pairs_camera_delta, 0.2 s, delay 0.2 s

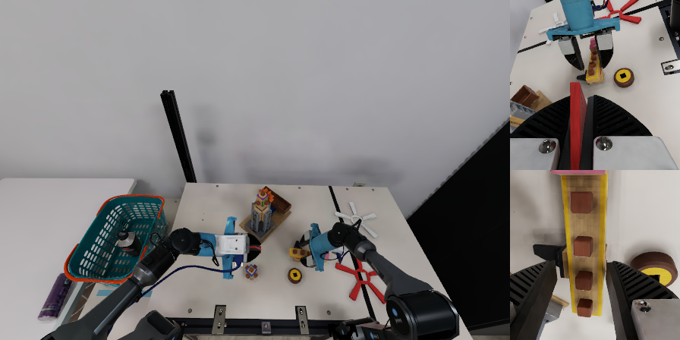R 188 321 814, -34 52 78, -6 82 -57, 47. L 2 241 641, 78 26 56, -3 92 -39, 6. Camera 853, 3 -70 -71

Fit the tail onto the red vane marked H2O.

R: position x=-2 y=+5 z=+2 rotation rx=-0.9 ry=-0.2 rz=-0.4 grip=+1 | L: position x=+0 y=+0 z=+0 grip=-6
